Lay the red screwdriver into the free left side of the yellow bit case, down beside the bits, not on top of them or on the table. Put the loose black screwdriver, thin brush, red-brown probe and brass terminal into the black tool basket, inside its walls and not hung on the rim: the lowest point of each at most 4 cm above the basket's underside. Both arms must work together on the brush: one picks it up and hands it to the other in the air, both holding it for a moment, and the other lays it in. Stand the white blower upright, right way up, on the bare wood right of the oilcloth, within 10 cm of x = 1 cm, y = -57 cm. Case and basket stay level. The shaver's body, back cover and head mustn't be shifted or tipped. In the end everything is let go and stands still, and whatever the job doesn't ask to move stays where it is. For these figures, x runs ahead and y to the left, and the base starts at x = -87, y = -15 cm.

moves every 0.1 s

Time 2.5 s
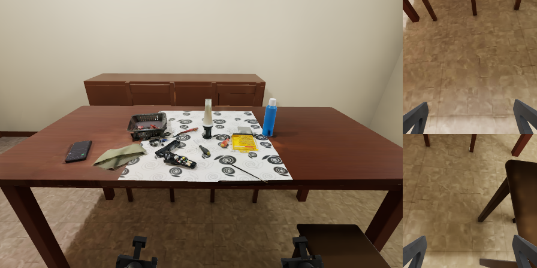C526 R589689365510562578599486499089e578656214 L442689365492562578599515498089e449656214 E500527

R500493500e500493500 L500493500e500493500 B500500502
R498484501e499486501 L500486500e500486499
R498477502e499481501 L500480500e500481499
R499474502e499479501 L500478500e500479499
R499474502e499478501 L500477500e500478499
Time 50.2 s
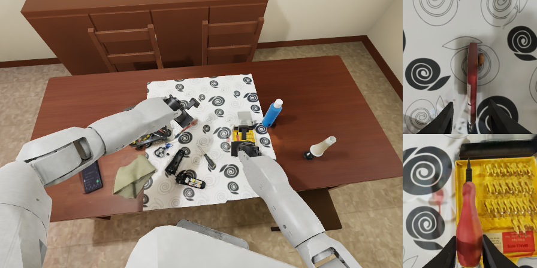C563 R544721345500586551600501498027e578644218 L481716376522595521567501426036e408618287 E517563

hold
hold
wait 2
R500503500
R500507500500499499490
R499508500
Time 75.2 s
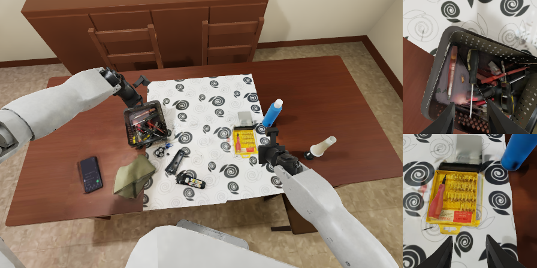C563 R565696334493577564599500510034e609635200 L429690386523595519562501421033e379595283 E517563

hold
hold
hold
hold
hold
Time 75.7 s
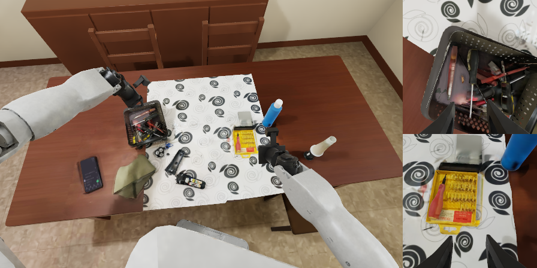C563 R565696334493577564599500510034e609635200 L429690386523595519562501421033e379595283 E517563

done
